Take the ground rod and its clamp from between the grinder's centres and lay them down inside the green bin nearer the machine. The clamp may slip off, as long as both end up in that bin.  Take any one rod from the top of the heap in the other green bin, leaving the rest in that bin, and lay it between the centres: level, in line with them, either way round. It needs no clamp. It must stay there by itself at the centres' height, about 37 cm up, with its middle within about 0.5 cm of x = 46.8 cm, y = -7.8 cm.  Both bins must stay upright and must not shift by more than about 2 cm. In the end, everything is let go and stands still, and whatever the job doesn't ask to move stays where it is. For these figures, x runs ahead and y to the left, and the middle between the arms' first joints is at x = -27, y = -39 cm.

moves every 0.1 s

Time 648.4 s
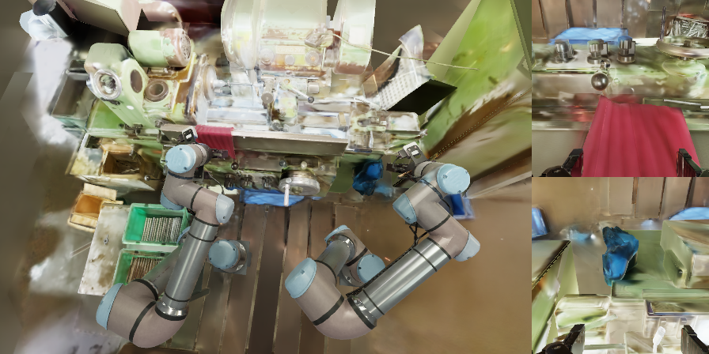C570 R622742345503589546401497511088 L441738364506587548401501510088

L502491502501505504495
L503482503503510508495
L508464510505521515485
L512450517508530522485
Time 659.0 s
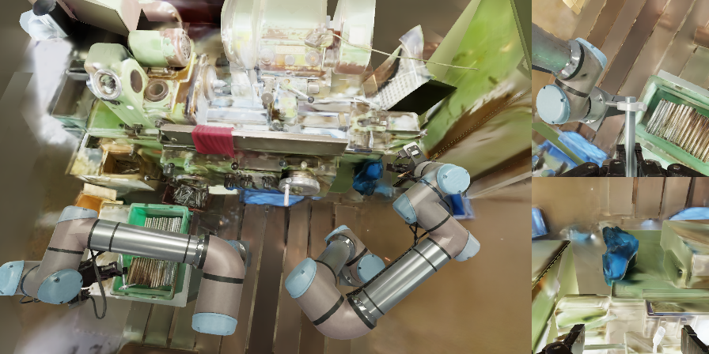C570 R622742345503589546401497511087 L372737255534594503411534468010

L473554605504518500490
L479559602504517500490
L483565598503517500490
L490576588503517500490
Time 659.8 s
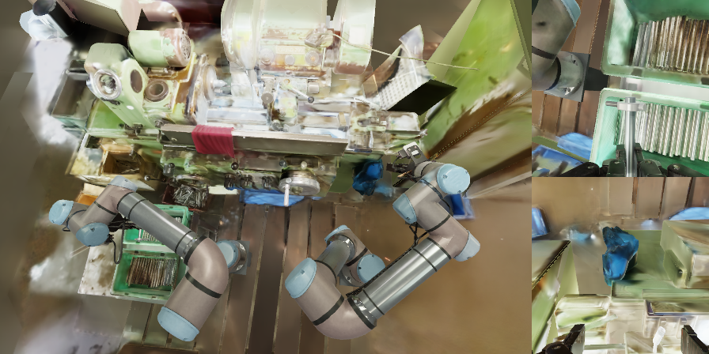C570 R622742345503589546401497511087 L365772296534594499406534496010

L511586528503514500490
L511569519503511500490
L509555513502509500490
L507536508501506500490
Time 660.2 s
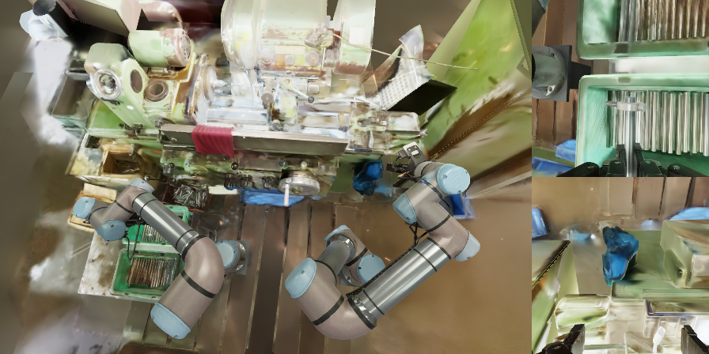C570 R622742345503589546401497511087 L368790301534594497406534506010

L504522505501504500490
L503512502
L502506501
L501503501
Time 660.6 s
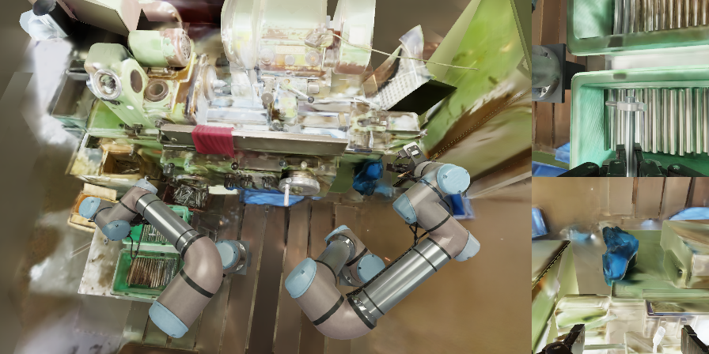C570 R622742345503589546401497511087 L368794302534594497406534509010

hold
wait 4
L502505499
L505511499
L509523499
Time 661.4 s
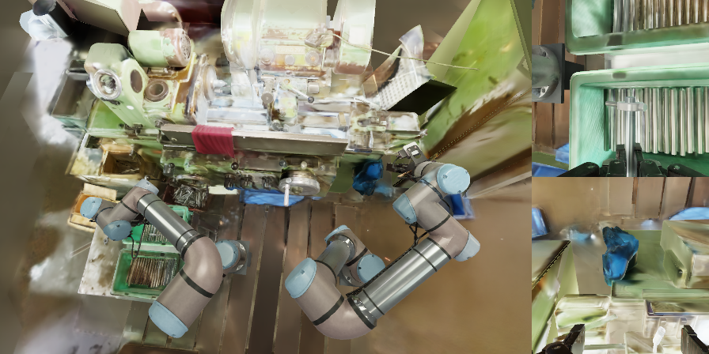C570 R622742345503589546401497511087 L369795302534594497407534509010

L513533498
L517544498
L520553498
L520553498
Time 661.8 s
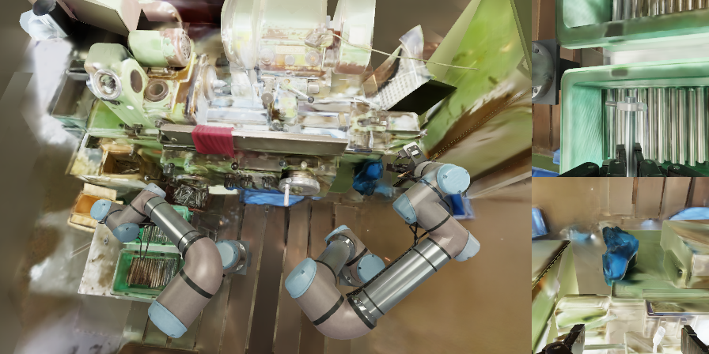C570 R622742345503589546401497511087 L372804302534594497407534509010

L520552498
L517544498
L514537498
L511528498
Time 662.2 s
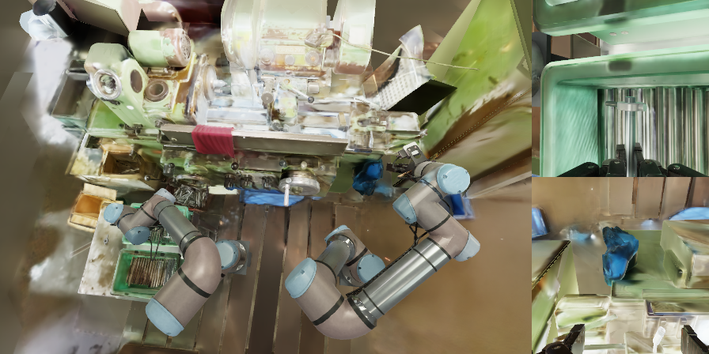C570 R622742345503589546401497511087 L377816301534594497407534509010

L508522499
L505515499500500500514
L503509499500500500506
L502505500500500500506
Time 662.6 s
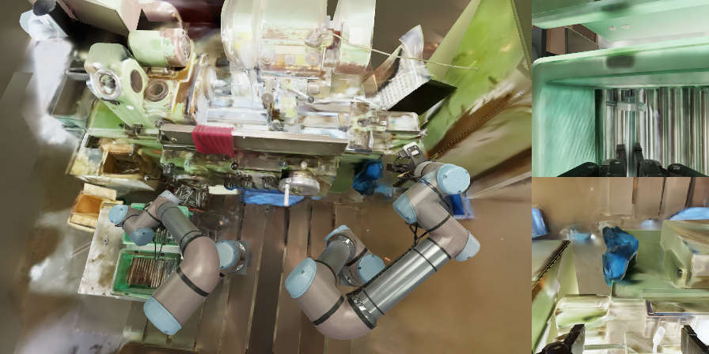C570 R622742345503589546401497511087 L378821301534594497407534509013

L501502500500500500506
hold
hold
hold
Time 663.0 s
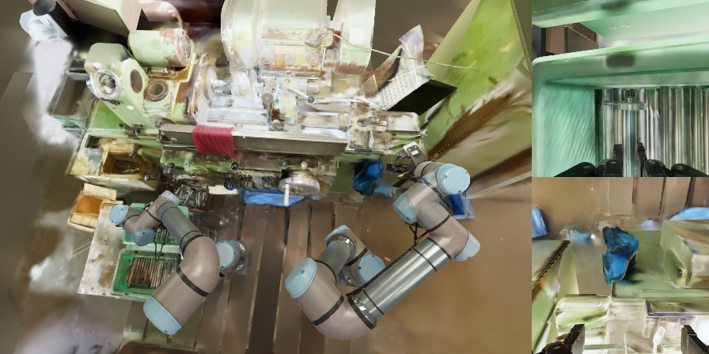C570 R622742345503589546401497511087 L379821301534594497407534509015

hold
L497492500
L494485500500500502500
L488468501500500503500
L482454501500500505500
L475437495500500506500
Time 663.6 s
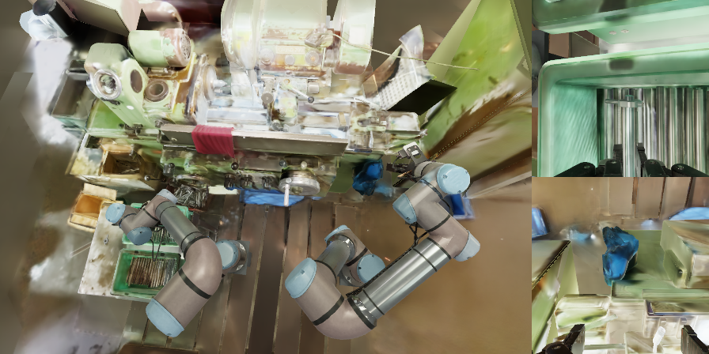C570 R622742345503589546401497511087 L376815302532595497406533509015

L470424488501501507500
L470428466501501508500
L471435445501501509500
L477454424501501509500
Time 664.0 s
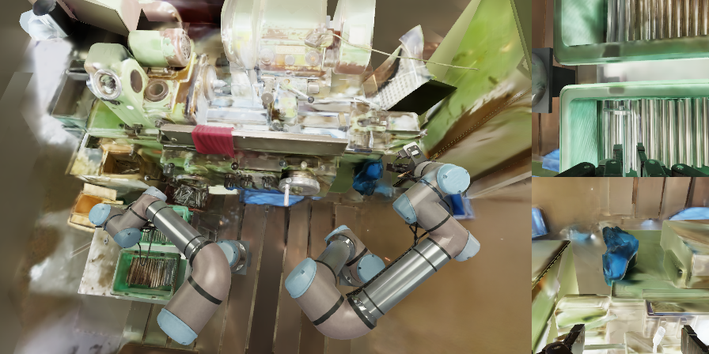C570 R622742345503589546401497511087 L370800297527596497404527510015

L482470409501501509500
L487484400501501509500
L490494396501501509500
L498512402500501508500
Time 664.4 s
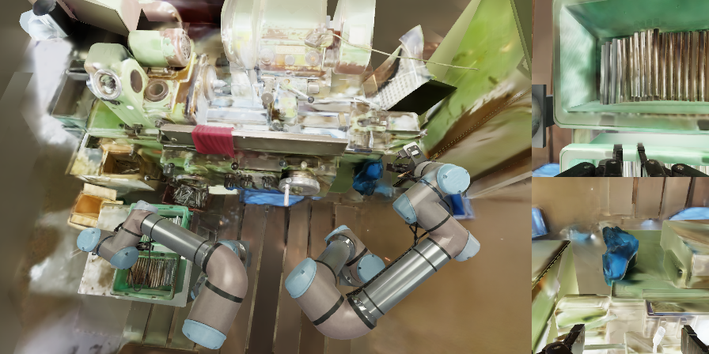C570 R622742345503589546401497511087 L365793272519598499403519511015

L504526410500501507500
L512543430500501505500
L518555447500501503500
L521561466
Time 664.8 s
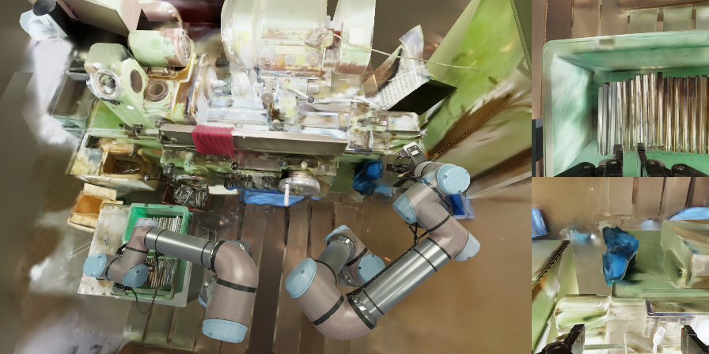C570 R622742345503589546401497511087 L367802254515599499402515512015

L523563479
L520554487
L517545492
L512530495
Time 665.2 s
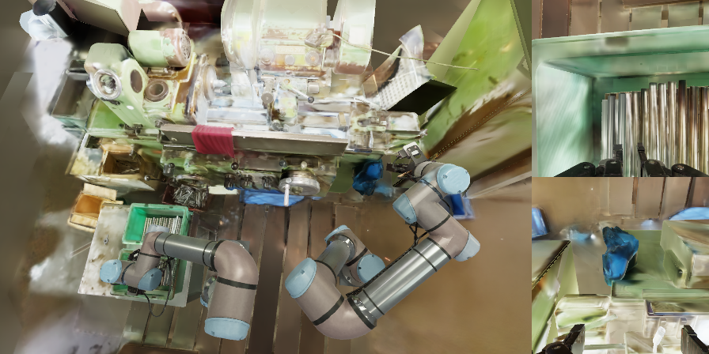C570 R622742345503589546401497511087 L372816251514599499402514512015

L508518497
L504510498
L502505499
L501502499
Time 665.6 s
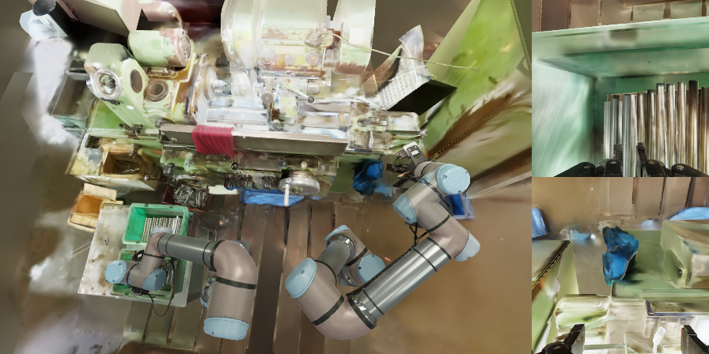C570 R622742345503589546401497511087 L373819250514599499402514512015

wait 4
L500500499
L501501499
L502501499500501500500
L502502499
L502502499
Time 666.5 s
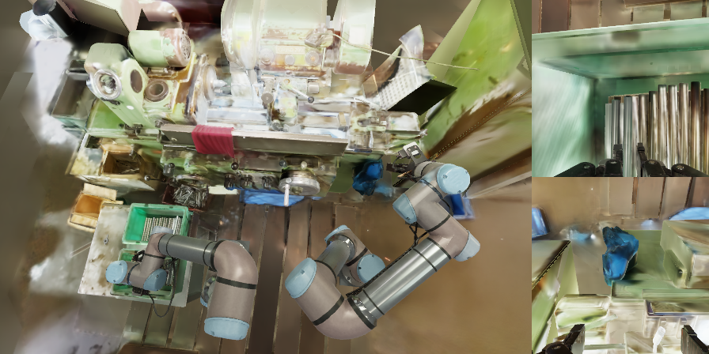C570 R622742345503589546401497511087 L374819250514599498402514513015

L502503500
L501503500
L501504500
L501504500
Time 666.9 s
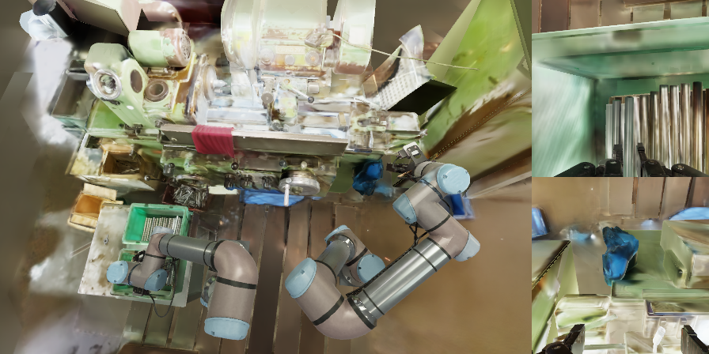C570 R622742345503589546401497511087 L374820250514599498402514513015

L501504500
L501504500
L501504500
L501504500
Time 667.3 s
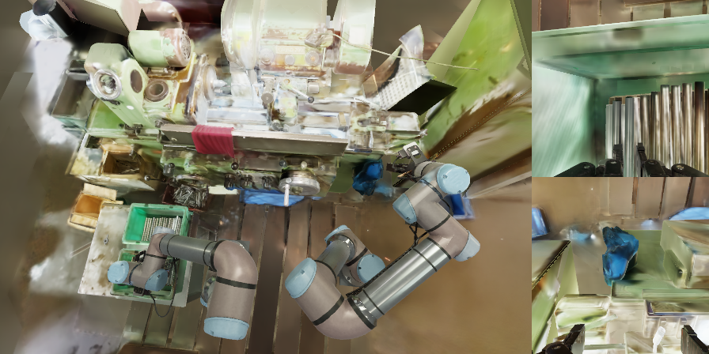C570 R622742345503589546401497511087 L374821250514599498402514513015

L500504500
L500503501
L500503501
L500504501
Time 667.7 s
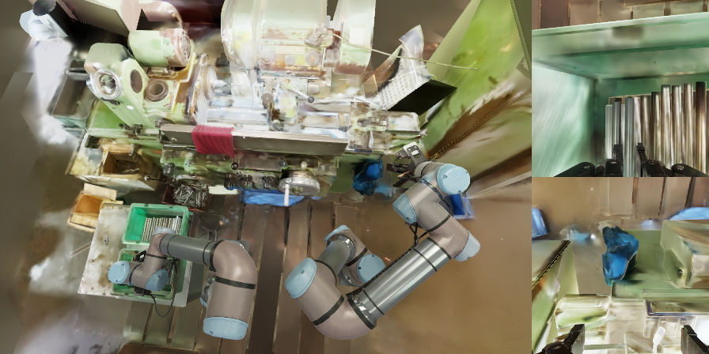C570 R622742345503589546401497511087 L374822250514599498402514513015

L501504501
L501504500
L501504500
L500504501
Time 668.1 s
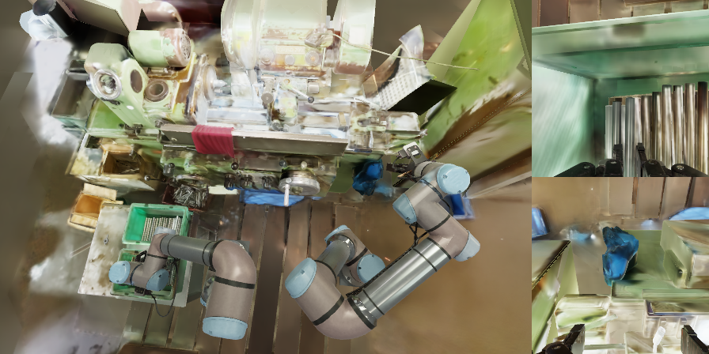C570 R622742345503589546401497511087 L374822250514599498402514513015

L500504501
L500504501
L501504501
L501504501
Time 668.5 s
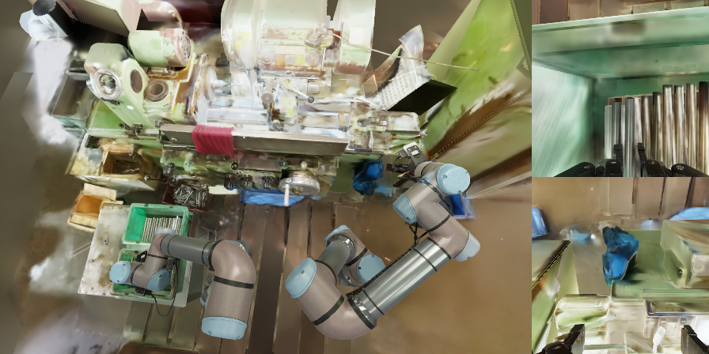C570 R622742345503589546401497511087 L374823250514599498402514513015

L501504500
L501505500
L500505500
L501505500
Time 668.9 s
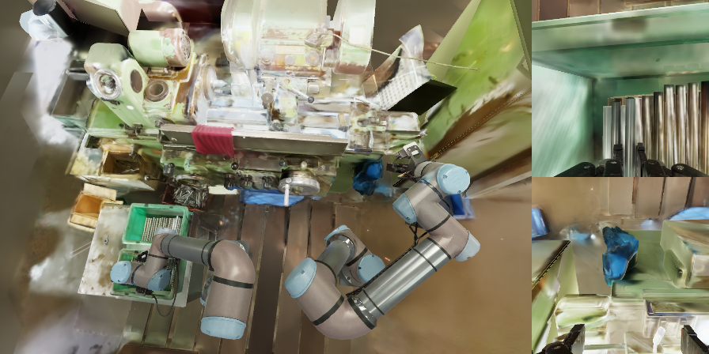C570 R622742345503589546401497511087 L375824250514599498402514513015

L501505501
L500500500
hold
L500499500
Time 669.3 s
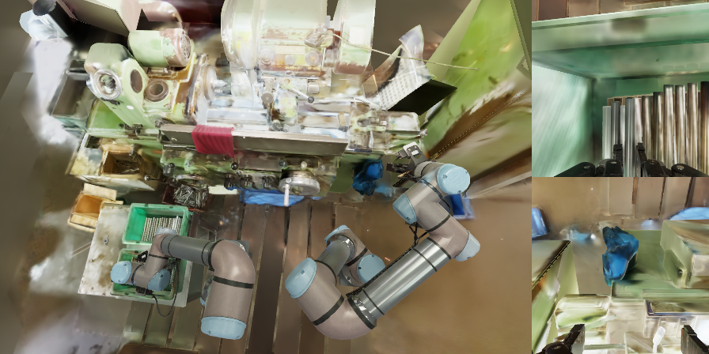C570 R622742345503589546401497511087 L375824250514599498402514513015

hold
L499500500500500500484
L500501500500500500484
L500501500500500500484
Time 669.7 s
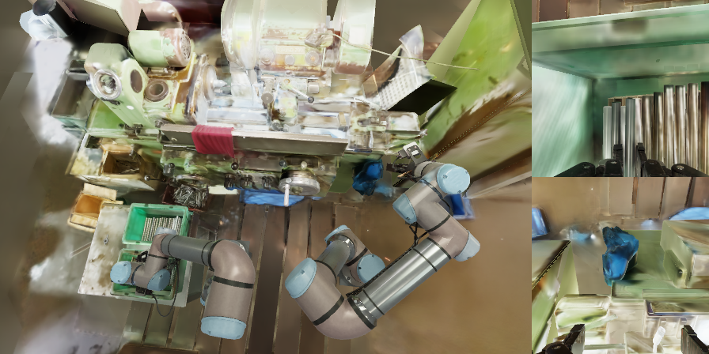C570 R622742345503589546401497511087 L375824249514599498402514513012

hold
L500501500500500500491
L500501501500500500491
L499492499500500500491
L497483497
L493466495
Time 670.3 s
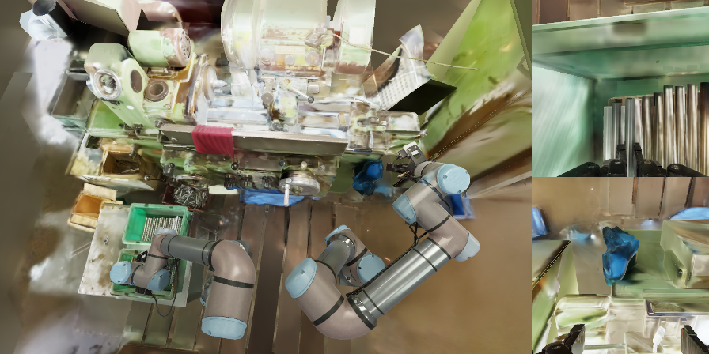C570 R622742345503589546401497511087 L374823249514599498402514513009

L487451495
L479432497
L472418500
L468406500
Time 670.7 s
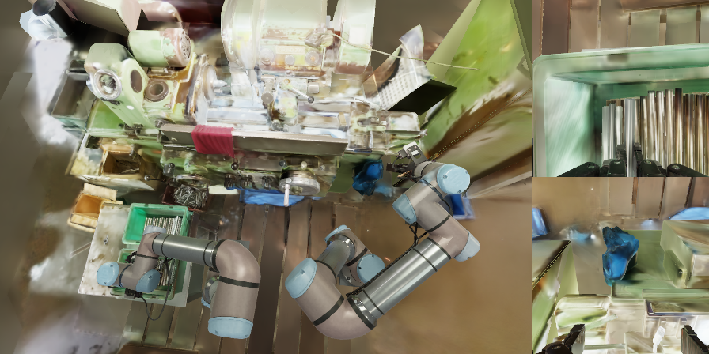C570 R622742345503589546401497511087 L370809248514599498402514513009

L467397500
L475391493499494498491
L484388486498488496491
L501388474497480493491
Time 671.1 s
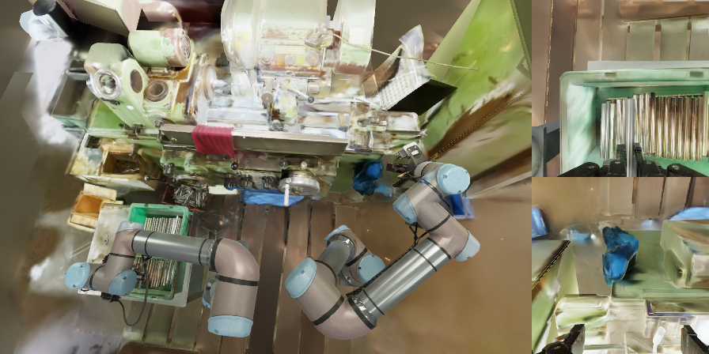C570 R622742345503589546401497511087 L363783247515599498402515509009

L515389465497474491491
L528391458496470489491
L537393454496467489491
L545396452496466488491
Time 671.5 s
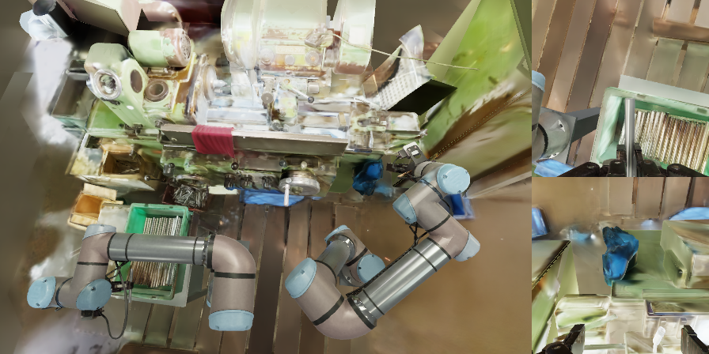C570 R622742345503589546401497511087 L367760239523597499403522489009

L550398452496466488491
L556401452497465490491
L561404452497464491491
L568409453498463494491
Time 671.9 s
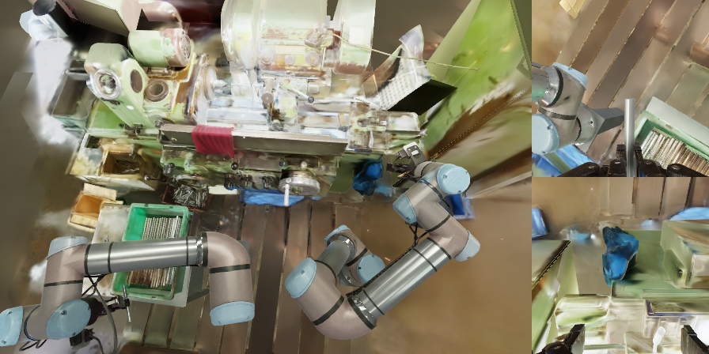C570 R622742345503589546401497511087 L381733225532595505415531458009

L573414453499462496491
L581421455500461498491
L587427457500461499491
L594435461500460500491
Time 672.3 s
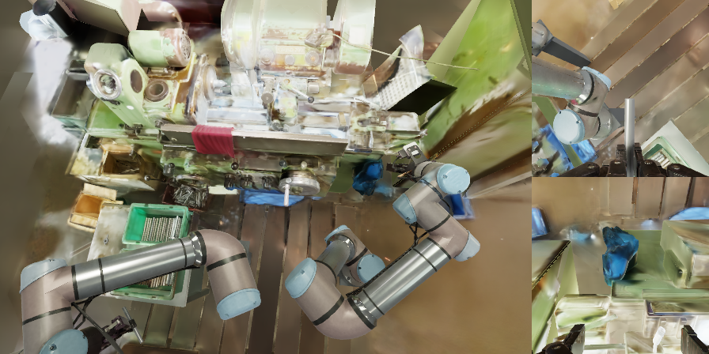C570 R622742345503589546401497511087 L399713214531594514433532433009

L599441464500460500491
L605446474500460500491
L608450482500460500491
L610453496499458501491
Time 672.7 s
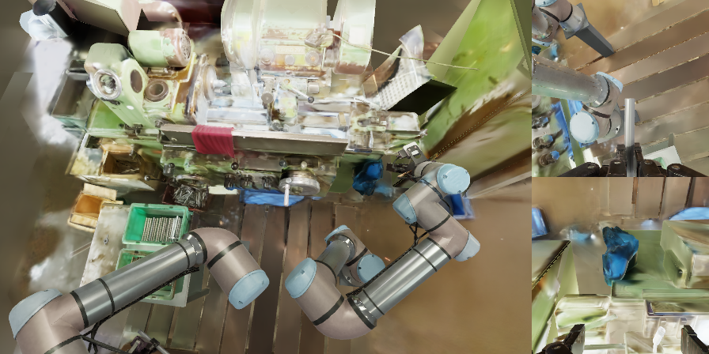C570 R622742345503589546401497511087 L424700206524594524460532414009

L611455508497457501491
L609459524494454501491
L607463537491451501491
L602467552490450501491
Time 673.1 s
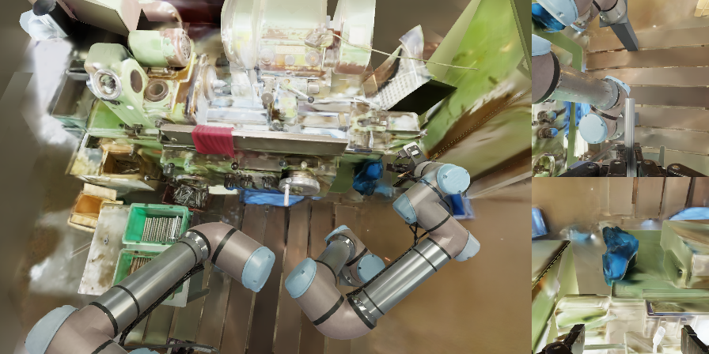C570 R622742345503589546401497511087 L451690209514595527494528404009

L598471564488449501491
L592475575488448501491
L587478582488448501491
L581481589488446500491
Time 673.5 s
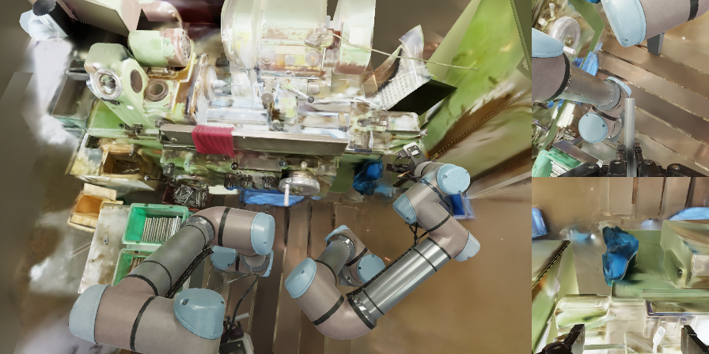C570 R622742345503589546401497511087 L474683225502598521535519408009

L575483594488445500491
L566487601489443497491
L558491606490440495491
L545496611491438494491
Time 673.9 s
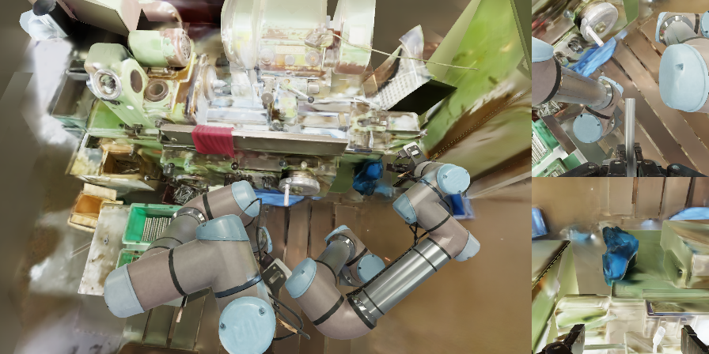C570 R622742345503589546401497511087 L492680248496599511574511434009

L534501615492437493491
L522508618492436492491
L514513620493437491491
L505519620495441489491
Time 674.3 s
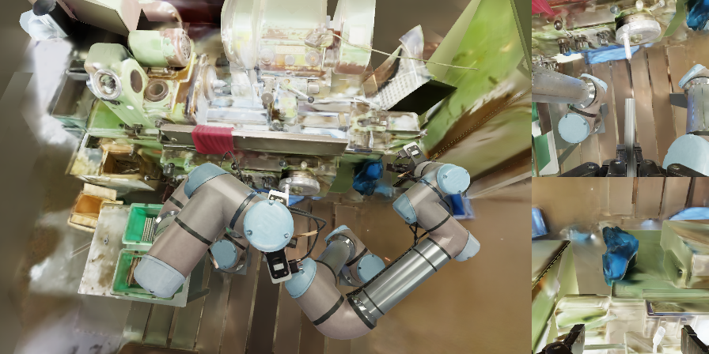C570 R622742345503589546401497511087 L499681273497600503596503474009

L500523621497444487491
L493527620499447486491
L488530620500449485491
L481531619501451485491
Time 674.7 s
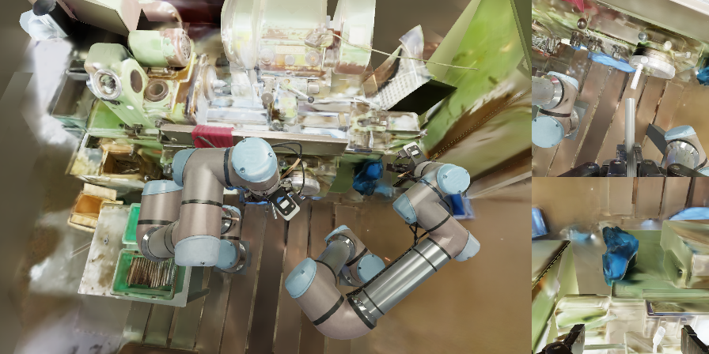C570 R622742345503589546401497511087 L500688305509600502596491526009

L476531618501452485491
L470529616501452485491
L466527615501452485491
L462524614507457486491
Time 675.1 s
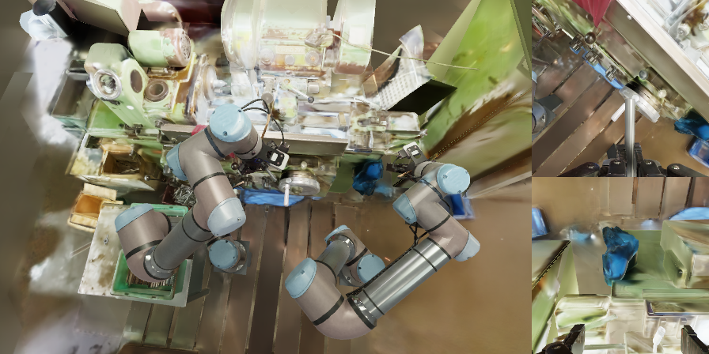C570 R622742345503589546401497511087 L494695333519598508577480561009

L460523613512462488491
L458521612517466490491
L456519612520469492491
L455518610522470493491
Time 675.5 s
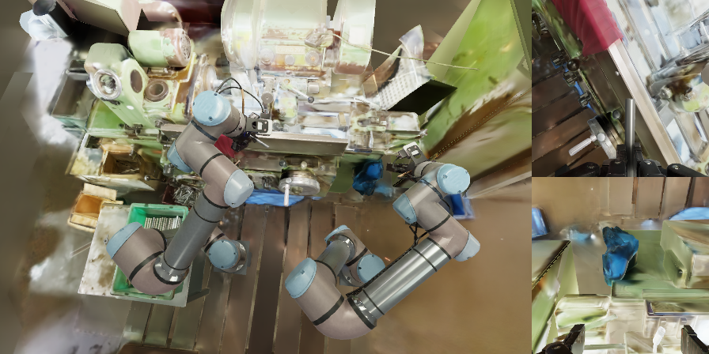C570 R622742345503589546401497511087 L485700360523594527553465577009

L454517609523471493491
L453516608523471493491
L453516608523472493491
L454518607523472494491
